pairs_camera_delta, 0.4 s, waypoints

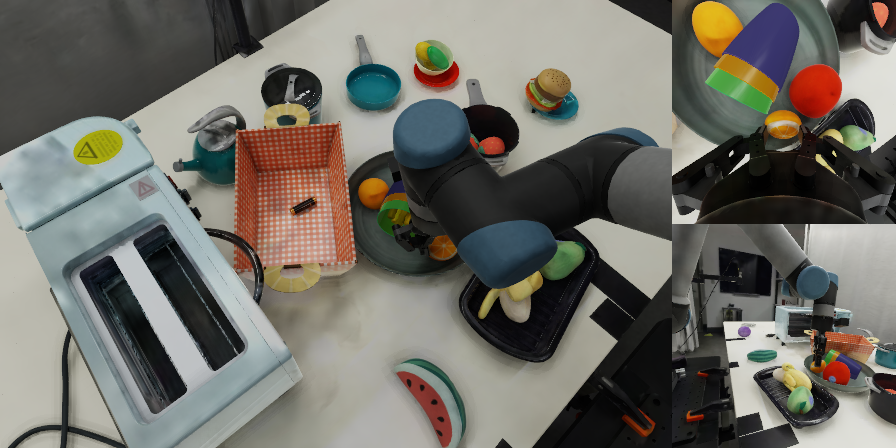R 168 29 681, 26 42 87, 94 -30 -14, 46. Camera 677, 0 -46 -89

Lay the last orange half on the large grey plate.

position x=+0 y=+2 z=+2 rotation rx=-0.3 ry=+0.2 rz=+0.0 grip=-40
